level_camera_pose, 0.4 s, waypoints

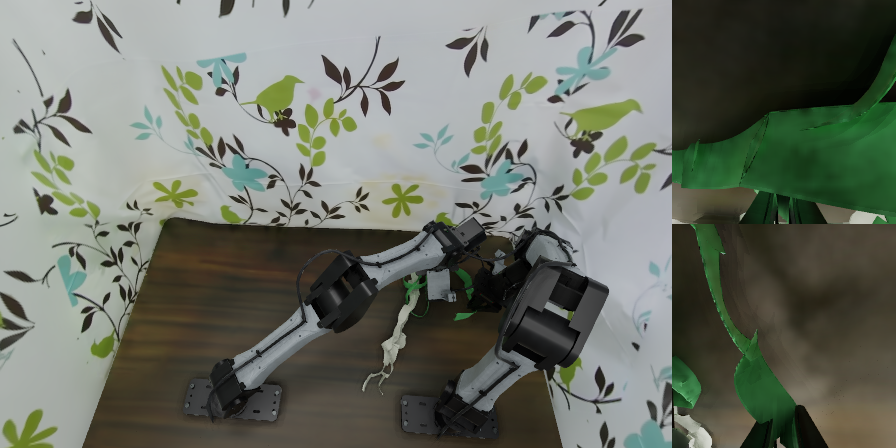R 344 853 329, -36 93 -8, 82 28 -49, 11. L 263 883 454, 11 93 34, -99 14 -8, 9. Camera 898, 1 84 55, 100 -2 0
R586713332464593492582528451011 L566721363511593534401514492009

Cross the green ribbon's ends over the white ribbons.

R586713332464593492582528451000 L565718362526594520405529490000
